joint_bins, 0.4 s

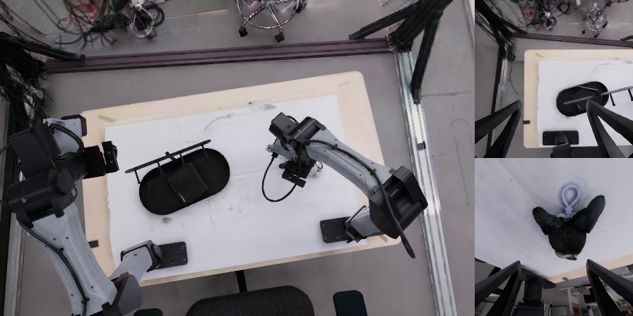R joints 35 97 67 -73 2 -18, 200 -177 79, -17 -15 -97, 79 -61 -4, 97. L joints 13 77 98 -84 7 10, 273 352 308, 46 -1 -89, 1 -100 2, 98. Camera 74 40 1040, 19 -3 -98, -15 -99 0

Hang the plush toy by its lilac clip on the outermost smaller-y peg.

123 128 127 126 128 121 255 128 128 128 128 128 128 255
